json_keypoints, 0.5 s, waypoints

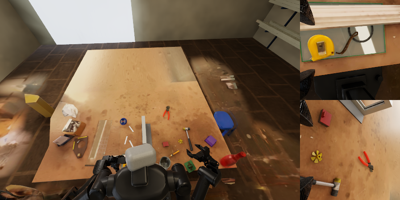R 270 -441 186, 76 32 -56, 37 -93 -3, 92. L 174 190 68, -3 -34 -94, -100 10 0, 83. Camera -49 -51 1307, 63 -3 -78, -6 -100 -1
{"right": {"points": [178.9, -480.2, 253.8, 249.1, -389.4, 187.6, 291.1, -493.5, 184.6]}, "left": {"points": [177.3, 231.0, 181.0, 122.8, 195.2, 68.0, 225.0, 185.4, 68.4]}}

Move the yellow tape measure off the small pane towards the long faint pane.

{"left": {"points": [178.7, 221.8, 134.8, 124.5, 184.7, 22.1, 226.8, 177.6, 21.9]}}
